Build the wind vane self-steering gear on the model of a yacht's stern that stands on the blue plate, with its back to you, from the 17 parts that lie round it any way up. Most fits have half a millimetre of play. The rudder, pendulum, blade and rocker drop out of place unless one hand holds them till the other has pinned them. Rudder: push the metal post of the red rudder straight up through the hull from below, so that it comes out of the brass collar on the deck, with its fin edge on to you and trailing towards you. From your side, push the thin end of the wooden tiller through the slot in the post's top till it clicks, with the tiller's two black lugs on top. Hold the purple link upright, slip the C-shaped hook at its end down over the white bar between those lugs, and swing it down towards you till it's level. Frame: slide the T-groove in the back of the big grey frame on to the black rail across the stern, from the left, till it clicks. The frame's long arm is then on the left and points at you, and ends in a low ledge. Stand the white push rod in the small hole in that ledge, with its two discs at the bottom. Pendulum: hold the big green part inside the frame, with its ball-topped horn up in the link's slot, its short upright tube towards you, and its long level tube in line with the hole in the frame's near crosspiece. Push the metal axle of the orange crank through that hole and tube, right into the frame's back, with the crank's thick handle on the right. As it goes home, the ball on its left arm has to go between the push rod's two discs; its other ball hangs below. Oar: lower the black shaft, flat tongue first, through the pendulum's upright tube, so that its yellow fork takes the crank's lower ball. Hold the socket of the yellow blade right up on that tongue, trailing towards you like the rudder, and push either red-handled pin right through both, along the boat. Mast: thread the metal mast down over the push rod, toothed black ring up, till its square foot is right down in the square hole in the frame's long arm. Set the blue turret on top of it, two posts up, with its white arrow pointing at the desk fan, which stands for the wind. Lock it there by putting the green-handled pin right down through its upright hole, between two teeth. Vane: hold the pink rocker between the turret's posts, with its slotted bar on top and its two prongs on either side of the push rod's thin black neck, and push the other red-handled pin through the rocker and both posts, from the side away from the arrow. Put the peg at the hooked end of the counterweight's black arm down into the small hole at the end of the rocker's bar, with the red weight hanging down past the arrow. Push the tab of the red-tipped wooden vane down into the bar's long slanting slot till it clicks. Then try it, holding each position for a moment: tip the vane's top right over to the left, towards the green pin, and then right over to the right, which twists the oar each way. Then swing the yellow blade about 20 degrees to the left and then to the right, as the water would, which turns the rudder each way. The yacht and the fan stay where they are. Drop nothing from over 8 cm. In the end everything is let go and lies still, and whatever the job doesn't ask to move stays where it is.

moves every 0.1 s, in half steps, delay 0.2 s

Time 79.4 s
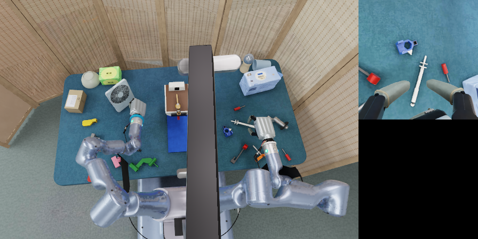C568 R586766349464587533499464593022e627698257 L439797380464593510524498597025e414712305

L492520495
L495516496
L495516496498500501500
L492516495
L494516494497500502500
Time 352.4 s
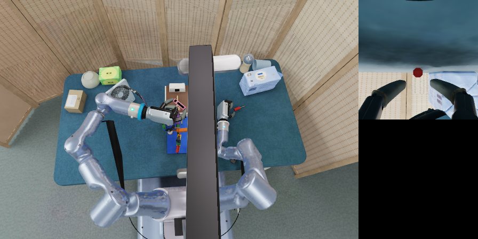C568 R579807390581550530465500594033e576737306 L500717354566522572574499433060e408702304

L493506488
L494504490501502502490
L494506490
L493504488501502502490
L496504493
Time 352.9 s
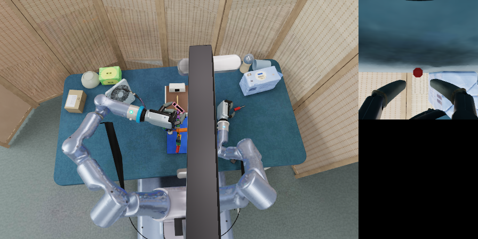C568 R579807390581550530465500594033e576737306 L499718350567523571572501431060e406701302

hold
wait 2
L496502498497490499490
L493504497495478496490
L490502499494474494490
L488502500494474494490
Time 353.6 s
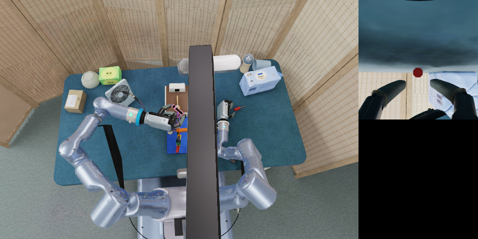C568 R579807390581550530465500594032e576737306 L498719348566524571573501432060e404701300

L489500497498484497490
L488502496
L492500498
L496500500
L497498502
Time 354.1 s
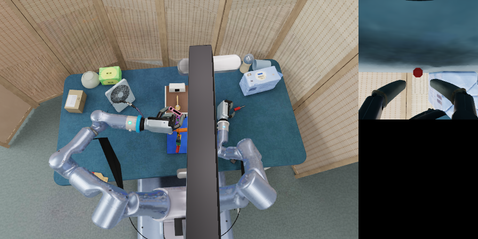C568 R579807390581550530465500594032e576737306 L496720347555524580583497444060e396703290

L498498504
L498498504
L499498498501512502490
L501498495505524504490
L504498491506528506490
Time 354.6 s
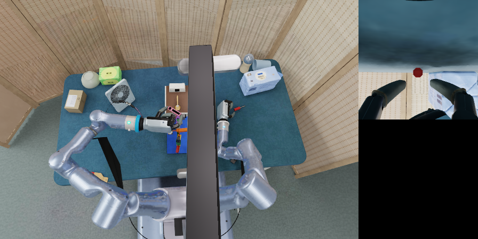C568 R579807390581550530465500594032e576737306 L495721347556524579582497443060e396703291

L503500489506526506490
L501500490502514503490
L500502493
L500502496
hold
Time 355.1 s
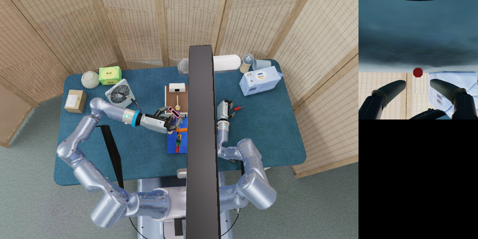C568 R579807390581550530465500594032e576737306 L495721346568524570571503430060e402701299

hold
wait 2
L496500498502500499490
L491502494503502498490
L490504492
L492502491
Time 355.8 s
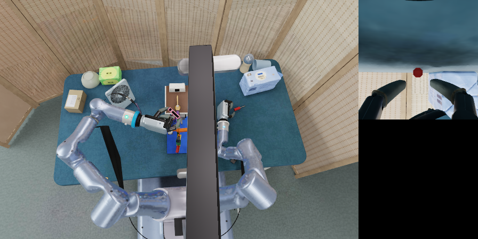C568 R579807390581550530465500594032e576737306 L494721345568523570571503430060e402701298

L493502492
L493502492
L493502492
L494500494
L495500496
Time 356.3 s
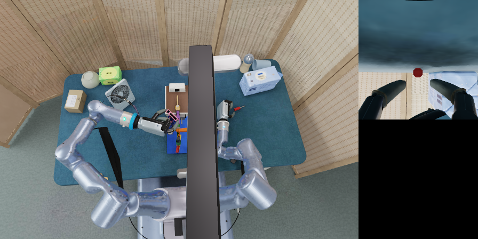C568 R579807390581550530465500594032e576737306 L492722343568523569571503429060e401702297

L494500494
L493502492
L495500491
L497500495
L495500496
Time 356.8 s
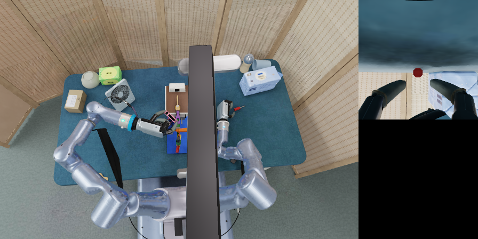C568 R579807390581550530465500594032e576737306 L491723342568523569571503429060e399702295

L496500498
hold
hold
hold
R509510504
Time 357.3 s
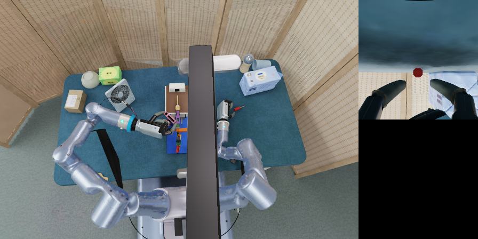C568 R579807390581550530465500594032e576737306 L490723341568523569571503429060e399702295

R516516507499500503500
R516520504
R510514501
R507510500
R509508504
R512508504
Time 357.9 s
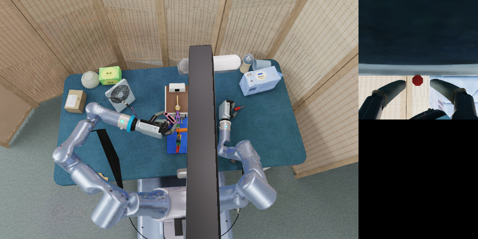C568 R582809391581551530465500594032e574739304 L490723341568523569571503429060e399702295

R508508502
R507508500
R510508501
R507508500
R505508497497500499470
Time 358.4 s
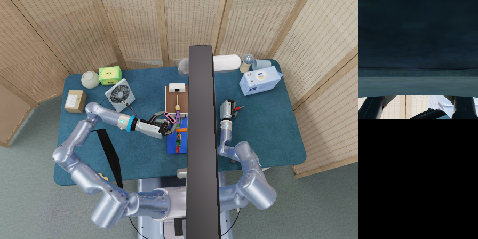C568 R584811392580551530465499594032e573740303 L490723341568523569571503429060e399702295

R502508496498500501470
R501506497498500501492
R501506497498500501492
R501506497498500501492
R501506497
